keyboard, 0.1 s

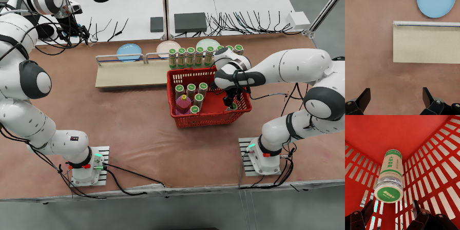R 349 987 548, 37 86 -34, 69 -2 72, 71. L -535 767 811, 0 100 -9, 100 0 8, 89. Camera 1165, -2 90 44, 100 2 0

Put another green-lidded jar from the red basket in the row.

R> s1 x1
